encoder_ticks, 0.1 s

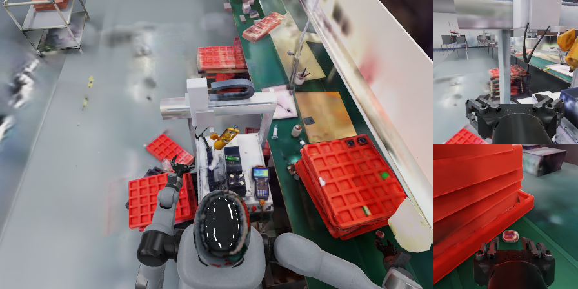R joints 30 -19 -128 61 101 20 -26, 165 -836 40, 71 -32 -63, -41 -91 0, 50. L joints 85 -78 -34 -117 -11 25 5, 541 215 180, 95 -16 -26, -16 -99 0, 102. Camera -153 1 1407, 53 3 -85, 4 -100 -1
2389,1829,592,2745,3201,2276,1747,50,3018,1164,1661,722,1923,2337,2108,102

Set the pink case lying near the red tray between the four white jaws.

2432,1858,549,2722,3214,2246,1755,49,3018,1164,1661,722,1923,2337,2108,102
